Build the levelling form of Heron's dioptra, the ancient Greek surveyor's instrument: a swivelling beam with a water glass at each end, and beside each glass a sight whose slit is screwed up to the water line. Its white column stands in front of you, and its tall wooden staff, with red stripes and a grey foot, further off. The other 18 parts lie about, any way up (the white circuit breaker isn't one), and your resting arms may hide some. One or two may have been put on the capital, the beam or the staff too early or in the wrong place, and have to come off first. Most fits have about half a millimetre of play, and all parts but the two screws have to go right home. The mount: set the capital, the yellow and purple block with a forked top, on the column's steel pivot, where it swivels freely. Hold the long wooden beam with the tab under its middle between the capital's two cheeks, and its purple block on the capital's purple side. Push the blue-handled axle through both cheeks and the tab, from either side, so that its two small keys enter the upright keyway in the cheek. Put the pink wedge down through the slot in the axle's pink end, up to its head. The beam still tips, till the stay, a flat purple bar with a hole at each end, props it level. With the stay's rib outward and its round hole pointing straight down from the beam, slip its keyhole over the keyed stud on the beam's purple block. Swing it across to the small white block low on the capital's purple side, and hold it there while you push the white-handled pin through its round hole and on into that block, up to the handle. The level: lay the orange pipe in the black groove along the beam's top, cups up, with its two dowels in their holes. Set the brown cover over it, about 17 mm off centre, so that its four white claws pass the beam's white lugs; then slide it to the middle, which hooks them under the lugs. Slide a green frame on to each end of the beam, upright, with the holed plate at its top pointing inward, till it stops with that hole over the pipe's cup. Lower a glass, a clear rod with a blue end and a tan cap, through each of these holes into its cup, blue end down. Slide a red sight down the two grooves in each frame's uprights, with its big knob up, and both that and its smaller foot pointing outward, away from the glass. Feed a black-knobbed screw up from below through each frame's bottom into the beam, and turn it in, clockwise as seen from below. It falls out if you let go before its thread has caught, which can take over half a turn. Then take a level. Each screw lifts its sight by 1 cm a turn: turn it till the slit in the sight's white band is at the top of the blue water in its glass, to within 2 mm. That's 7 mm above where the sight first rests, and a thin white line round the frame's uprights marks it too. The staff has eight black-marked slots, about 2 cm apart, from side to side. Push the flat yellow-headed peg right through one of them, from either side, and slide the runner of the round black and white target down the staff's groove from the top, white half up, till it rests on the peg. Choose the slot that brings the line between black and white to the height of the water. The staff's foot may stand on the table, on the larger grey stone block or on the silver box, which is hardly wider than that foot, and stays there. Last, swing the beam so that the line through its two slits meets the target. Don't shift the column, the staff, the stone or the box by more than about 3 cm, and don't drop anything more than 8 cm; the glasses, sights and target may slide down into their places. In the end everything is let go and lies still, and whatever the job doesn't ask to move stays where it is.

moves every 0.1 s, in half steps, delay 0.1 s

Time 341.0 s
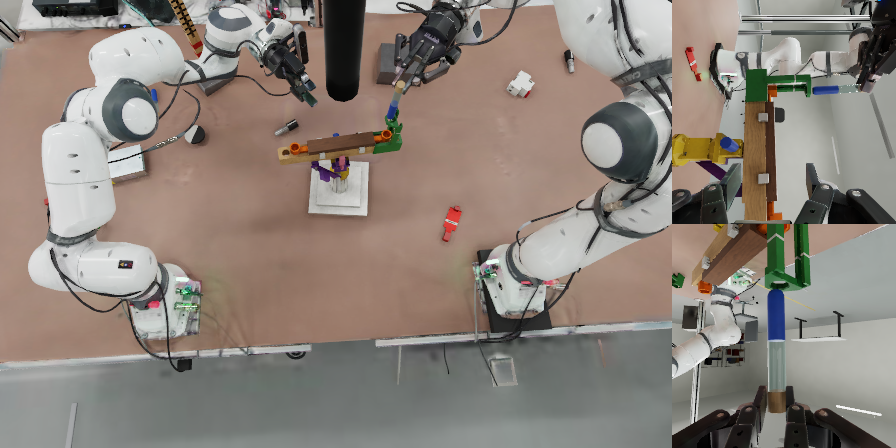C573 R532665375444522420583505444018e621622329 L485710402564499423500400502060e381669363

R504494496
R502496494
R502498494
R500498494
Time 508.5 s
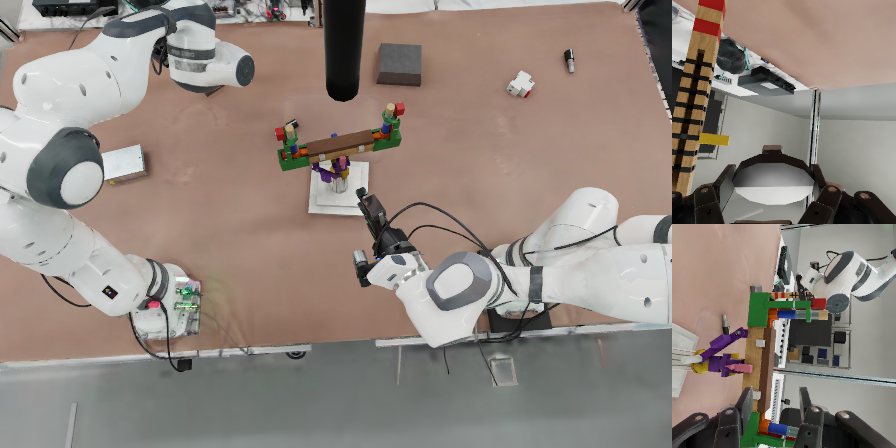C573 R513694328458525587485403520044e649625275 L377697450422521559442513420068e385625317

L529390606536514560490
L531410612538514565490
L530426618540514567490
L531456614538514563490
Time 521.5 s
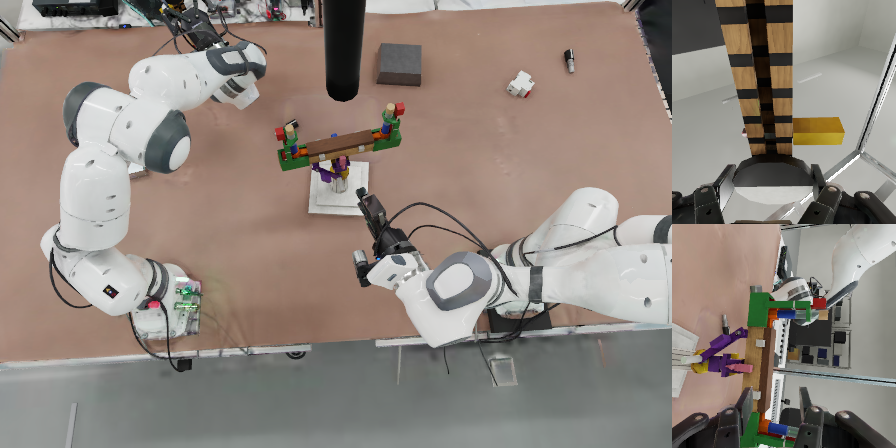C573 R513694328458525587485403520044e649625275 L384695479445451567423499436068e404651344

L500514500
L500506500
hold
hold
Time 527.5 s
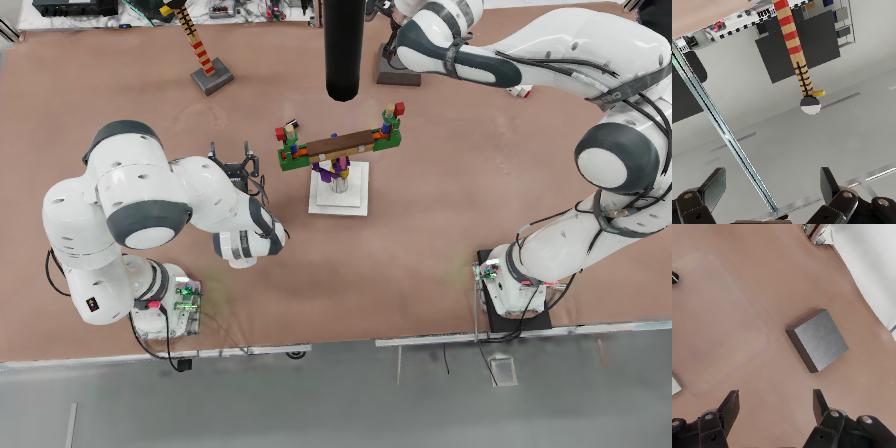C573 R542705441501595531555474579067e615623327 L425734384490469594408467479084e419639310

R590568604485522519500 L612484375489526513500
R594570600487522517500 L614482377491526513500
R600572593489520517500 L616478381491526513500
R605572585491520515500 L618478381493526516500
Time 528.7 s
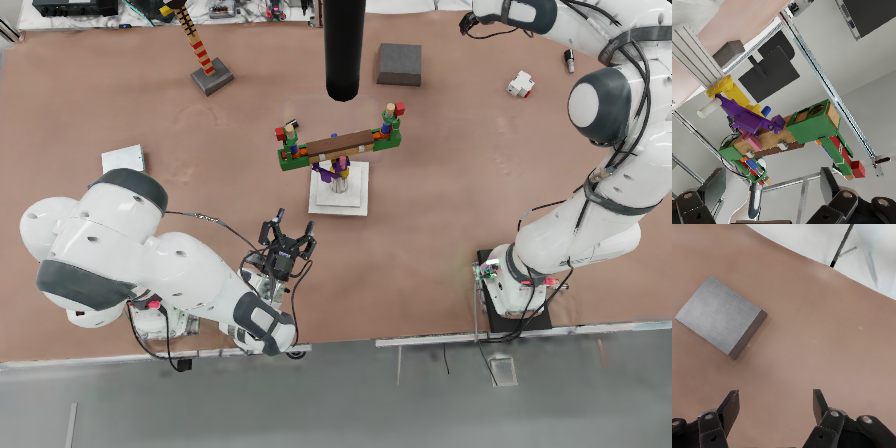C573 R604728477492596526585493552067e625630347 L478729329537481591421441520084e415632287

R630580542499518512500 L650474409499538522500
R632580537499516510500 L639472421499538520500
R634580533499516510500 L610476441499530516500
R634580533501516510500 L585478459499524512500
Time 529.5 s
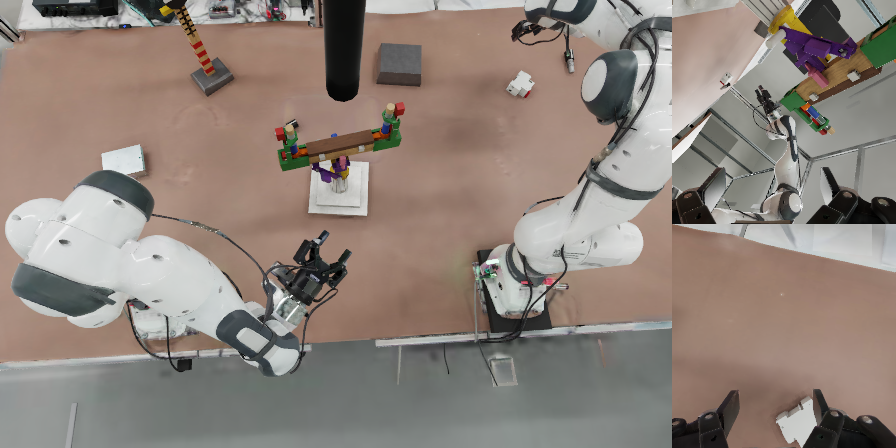C573 R651745484492595529594497533067e638637357 L503725312560488579438430536084e411629285

R635586521501514508500 L526492498498506500500
R637588519504514506500 L526492498498506500500
R637588515504514506500e551566549 L522492501
R635588513504514506500e553570548 L516494503
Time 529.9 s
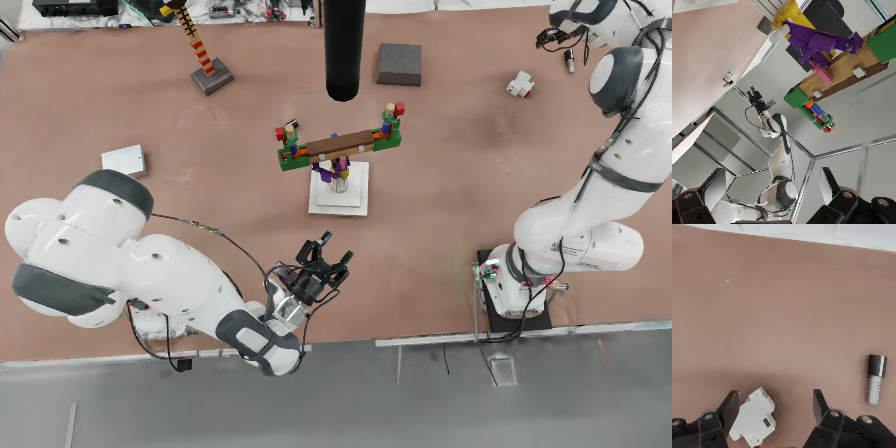C573 R675755485495595531597498523067e646643362 L505725311561488578439430537084e411629285

R636588511504512506500 L508496503
R637588513504512504500
R629586512504512504500
R619582514504510504500
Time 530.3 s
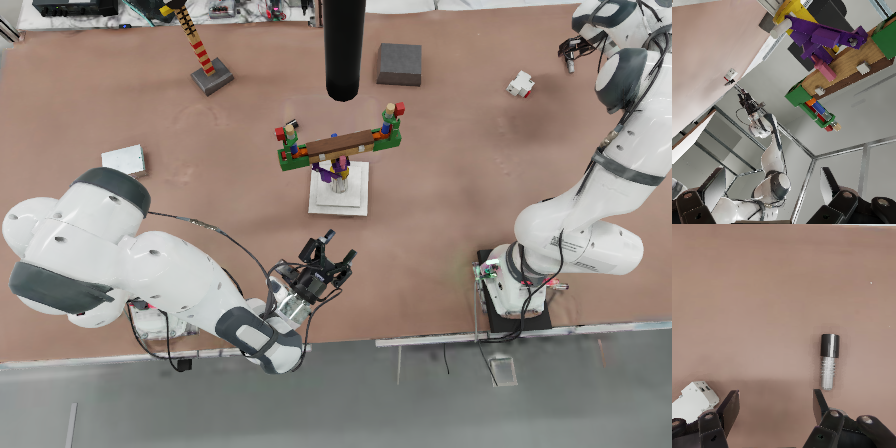C573 R698764483496594533599498515067e654651366 L506724312562489578439430538084e410629286

R585568515504508504500
R555556518504504504500
R521542519
R499532520
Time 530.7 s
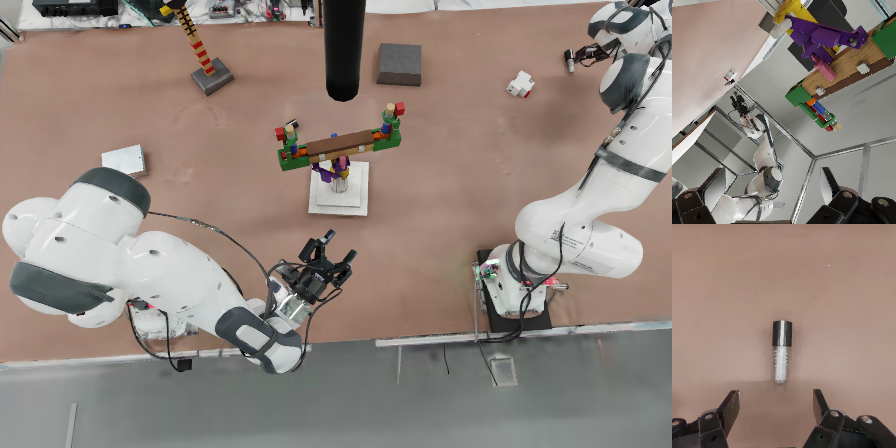C573 R714770483499594534600498510067e661658368 L506724312562489578439430538084e410629286

R489528517502498506500
R487526513502498506500
R485528511502498506500
R485530509500496506500
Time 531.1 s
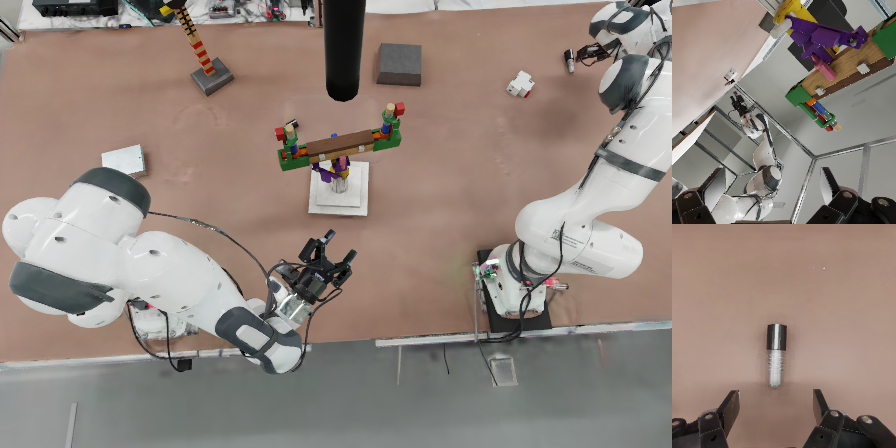C573 R715770484499594535600498509067e662660369 L506724312562489578439430538084e410629286

R488528507
R492520505
R496510504
hold
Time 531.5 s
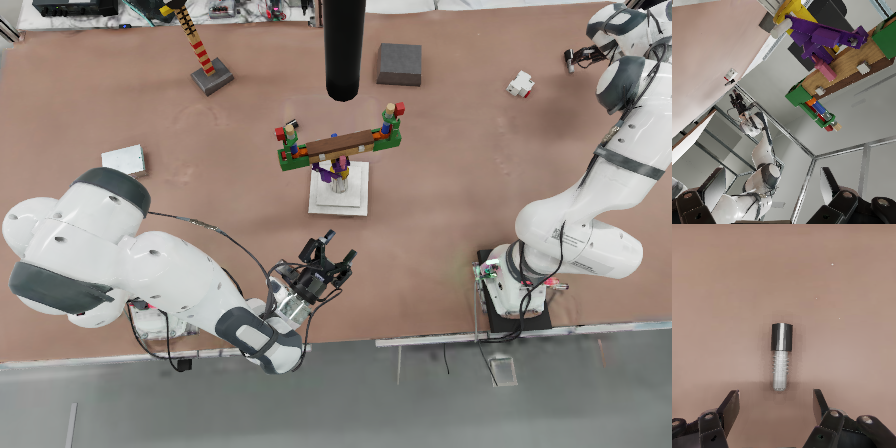C573 R714774485496594535599500510067e662662370 L506724312562489578439430538084e410629286

R498494500
R498494498
R498496496
R498498494
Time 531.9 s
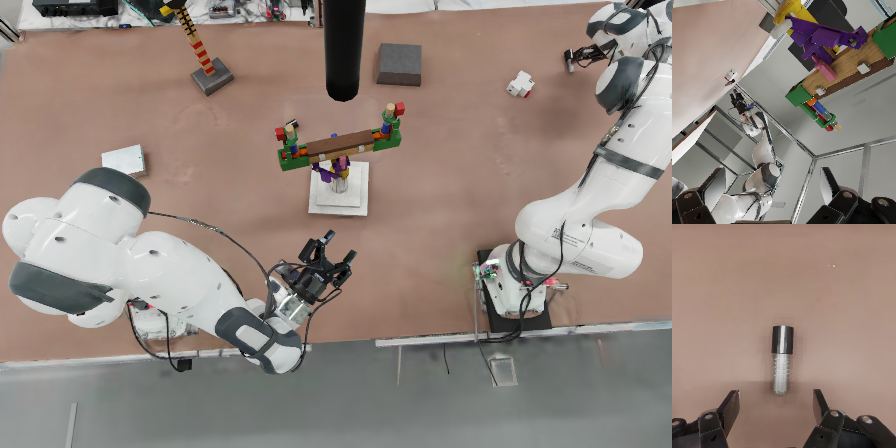C573 R714774486496594535599500511067e662663371 L506724312562489578440430538084e410629286

R498498494
R498498494
R498498494
R498498494
R498498494
R500500500
R500502504500502500500
R499506518502504500500
R500510534502506500500
R503516552504510502500
R506524569504512502500
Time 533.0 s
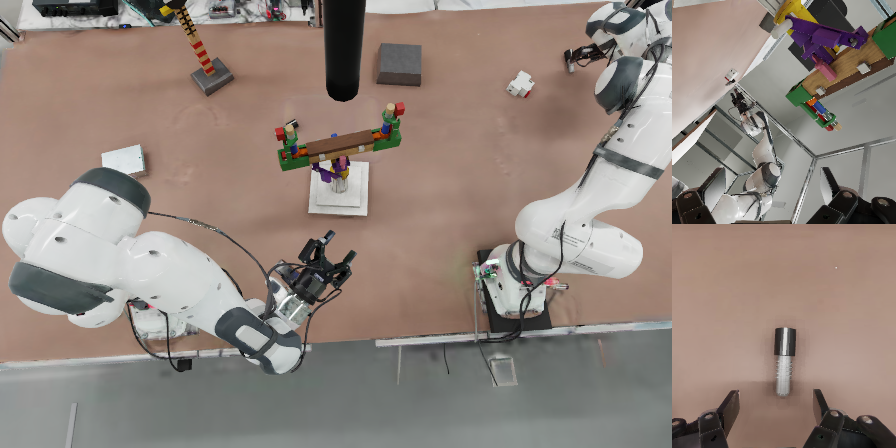C573 R712774487495593535599501511067e662663371 L506724312562489578440430538084e410629286

R509534575504514502500
R511540577504514500500
R514544569504512500500
R514544561502510500500
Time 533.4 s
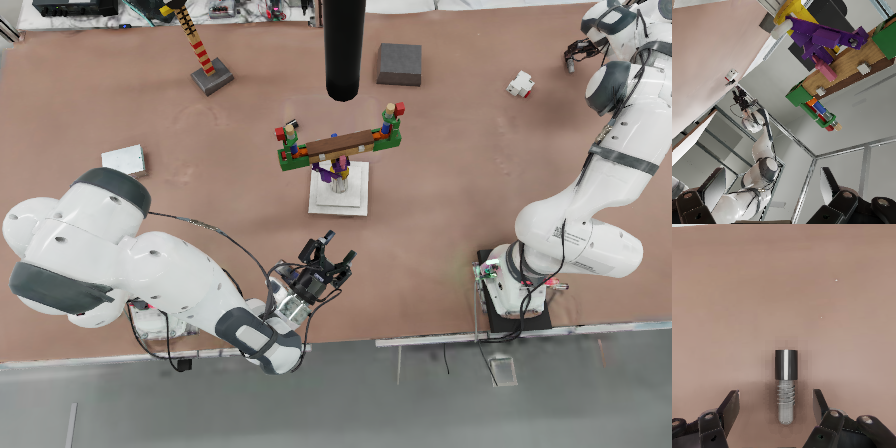C573 R711777495495593537600502506067e662670374 L506724312562489578440430538084e410629286

R515544549502508500500
R515542541502506498500
R516542535502506498500
R514540529
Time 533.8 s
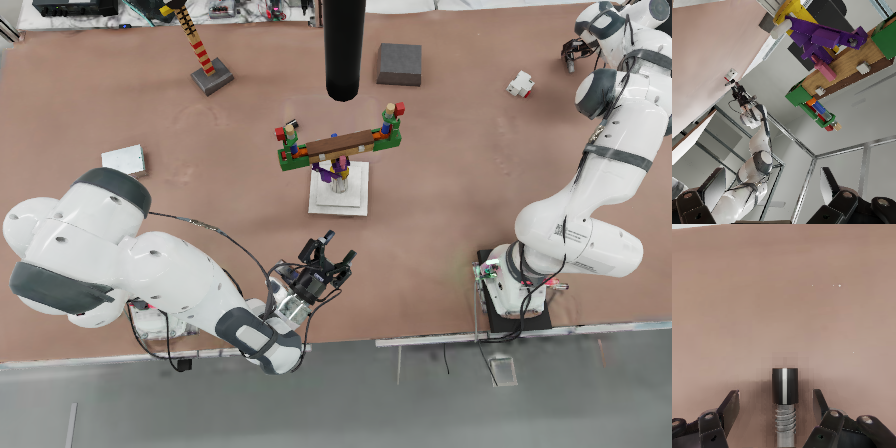C573 R711782500495593538600503505067e662679377 L506724312562489578440430538084e410629286

R512534525
R513530523
R511522521
R511518517
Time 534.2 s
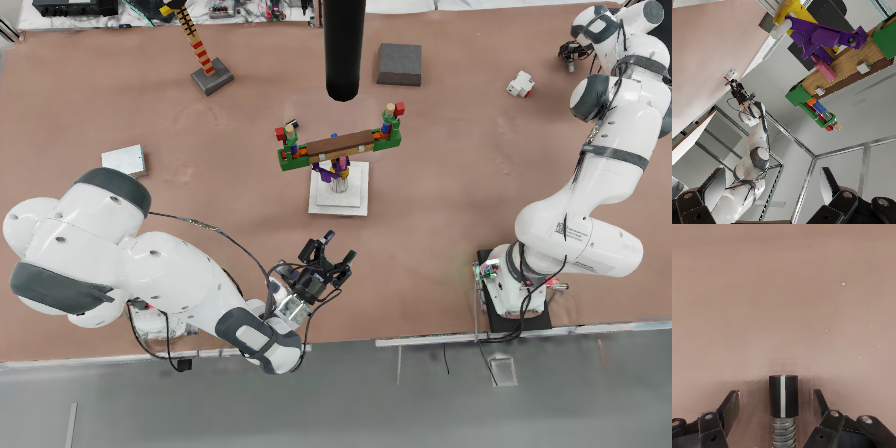C573 R712786502495592538600503505067e663684378 L506724312562489578440430538084e410629286

R513514515
R513510511
R513510509
R513510509498506498500
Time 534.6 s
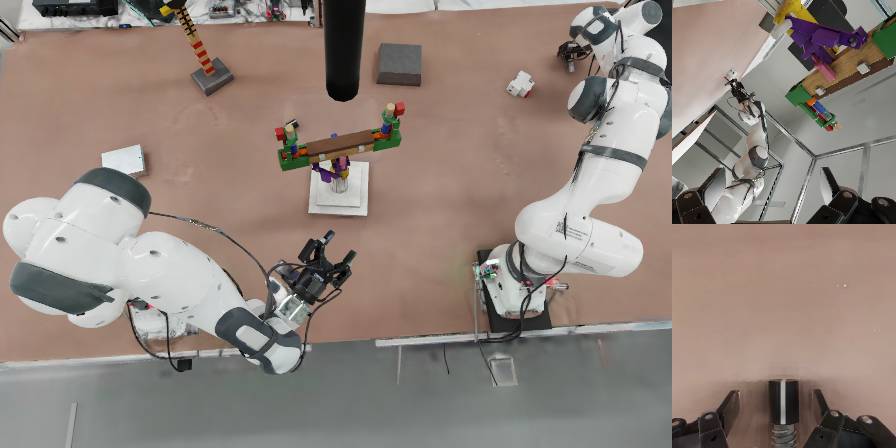C573 R711787503495592538600503505067e663686379 L506724312562489578439430538084e410629286

R512510507498506498500
R512510507
R508508505
R506506502
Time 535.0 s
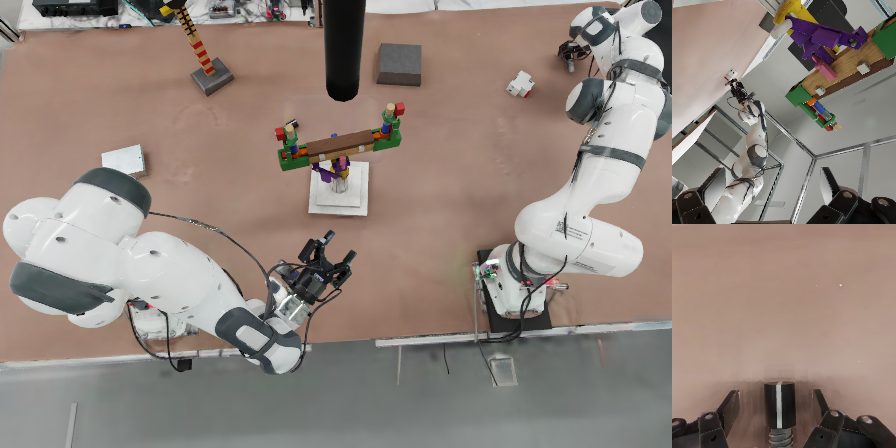C573 R712788504496592538600503503067e663688379 L506724312562489578439430538084e410629286

R504502500
R504498498
R502496498
R500496496
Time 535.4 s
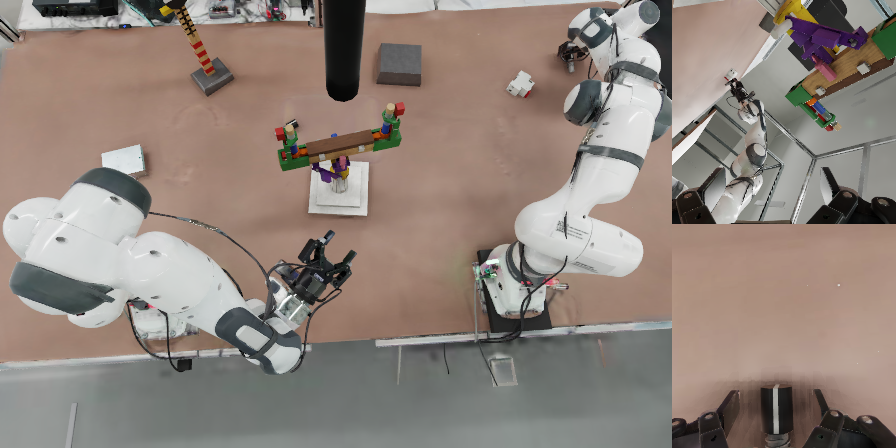C573 R713788504497592538600502502067e663690379 L506724312562489578439430538084e410629286

R500498496
hold
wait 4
R500498496500500500460
R500498496500500500460
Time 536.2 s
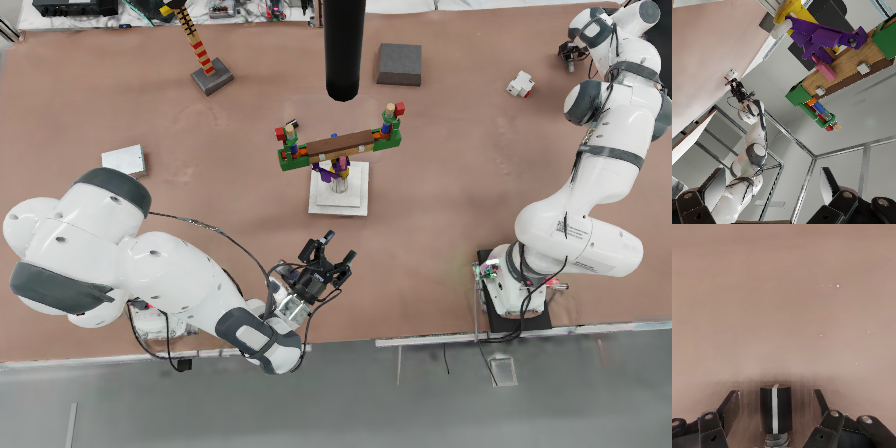C573 R713788504497592538600502503067e663690379 L506724312562489578439430538084e410629286

R498498496500500500460
R498498496500500500460
R498498496500500500464
R498498498500500500471
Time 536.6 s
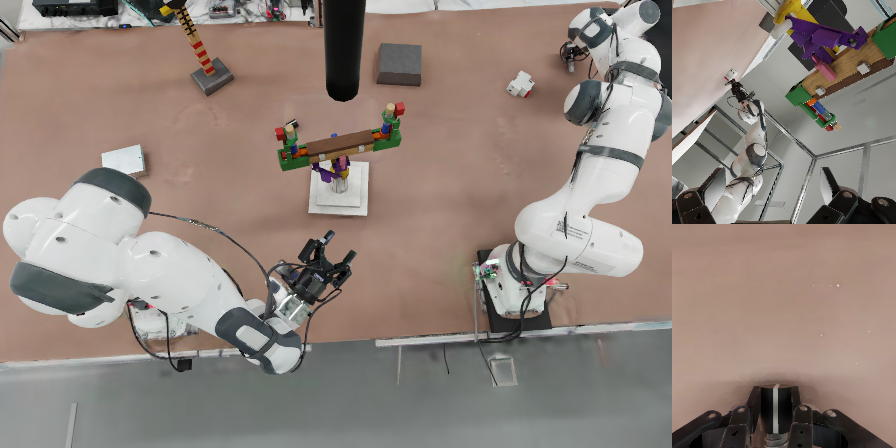C573 R713788504497593538600502502028e663690379 L506724312562489578439430538084e410629286

R500498498500500500472
R500498498500500500472
hold
hold
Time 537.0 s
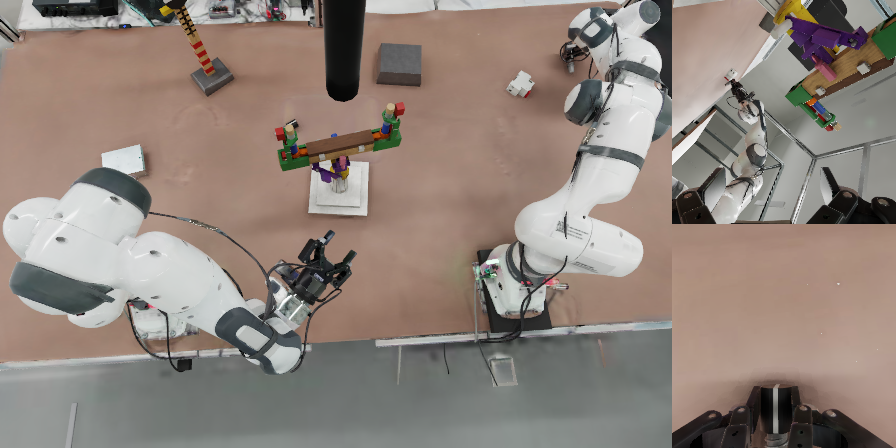C573 R713788504497593538600502502028e663689379 L506724312562489578439430538084e410629286

hold
hold
R500498504
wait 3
R500494502
R500486502
R494468498500500502490
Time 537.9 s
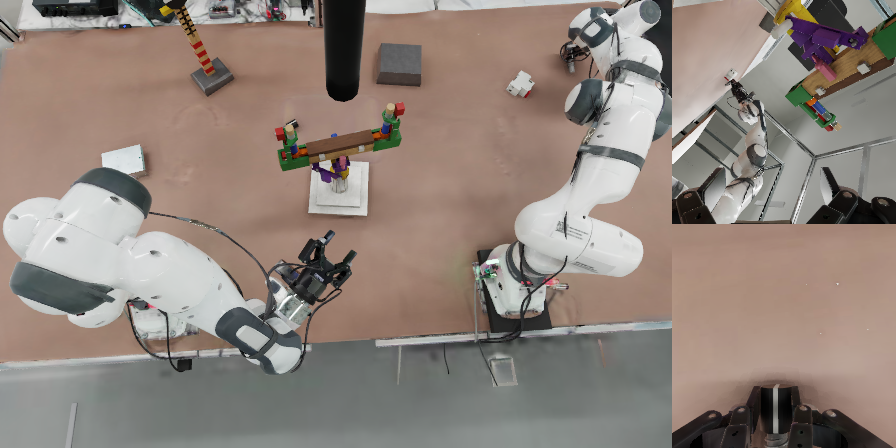C573 R713788504497593538600502502028e663688379 L506724312562489578439430538084e411629286

R488454493
R467440478495502510490
R446434462493504518490
R414434438488508527490
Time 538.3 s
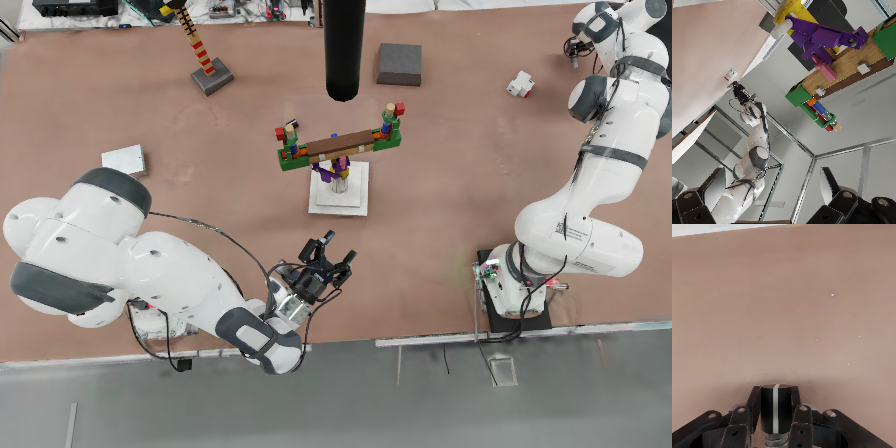C573 R713782504497592538600503502028e662683378 L506724312562489578439430538084e411629286

R389438421486512535490
R368444403481516541490
R354448394481518545490
R351454388479518547490
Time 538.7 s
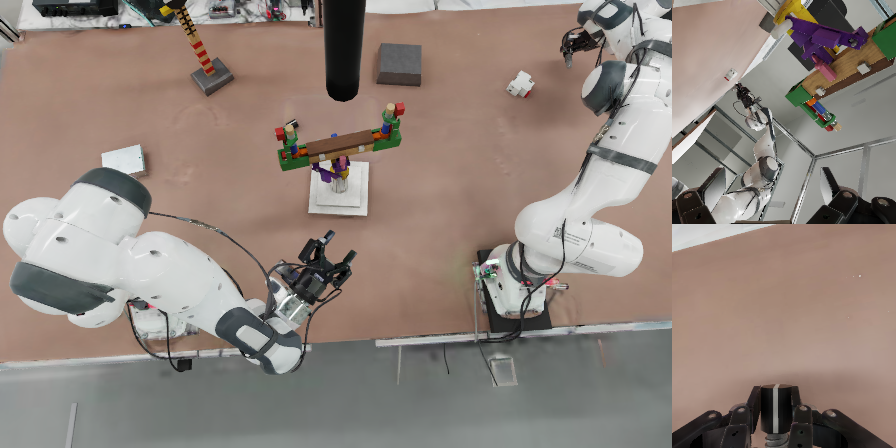C573 R699773495486593533599516496028e660668374 L506724312562489578439430538084e411629286

R349456388479518547490
R351458388477520545490
R355458392475520542490
R354458396475520542490
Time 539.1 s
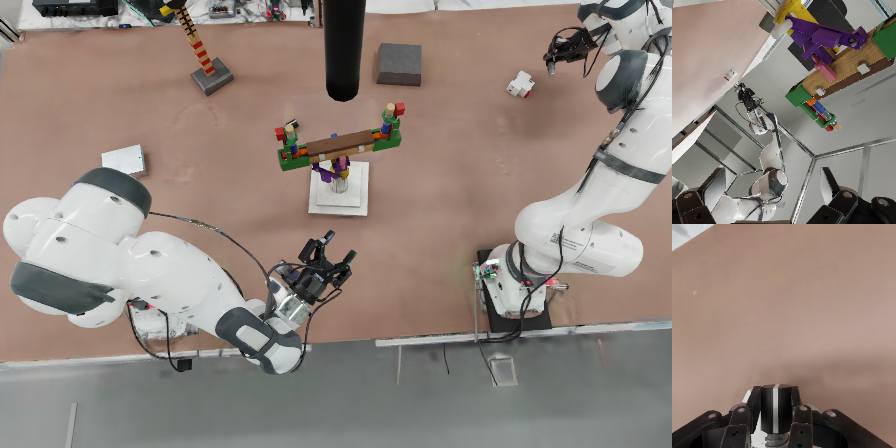C573 R678767480469592523593535486028e656653367 L506724312562489578439430538084e411629286

R356456401475520542490
R358458403473522540490
R358458405473522540490
R358458407471522538490
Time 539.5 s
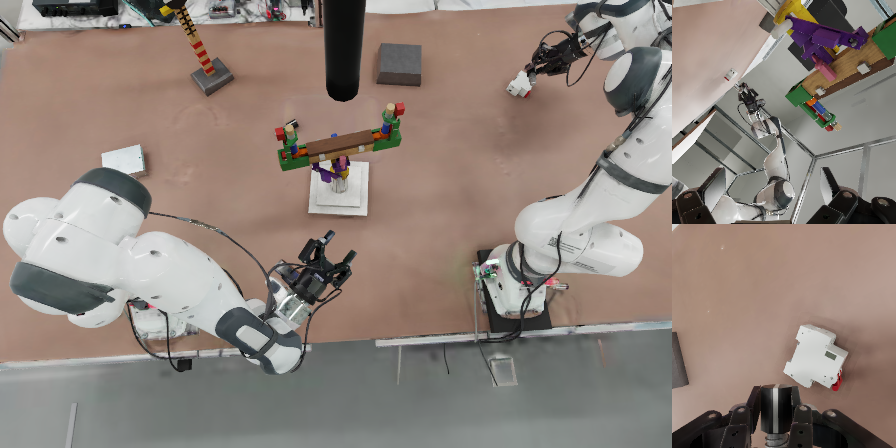C573 R657763464453587513583548472028e651643359 L506724312562489578439430538084e411629286

R358458409471520538490
R359458411472520536490
R359458413470520534490
R361458413468522534490
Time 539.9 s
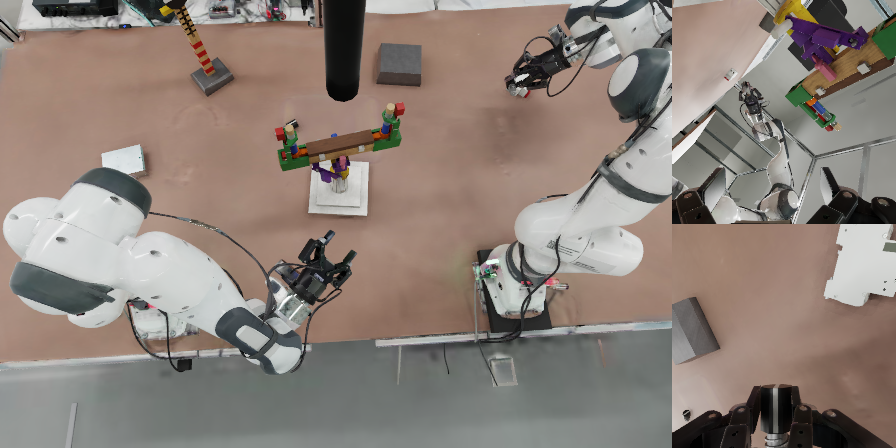C573 R636760449440580503571555457028e647636353 L506724312562489578439430538084e411629286

R359458415468522532490
R361458417468520532490
R361460417468520530490
R361460419466520530490
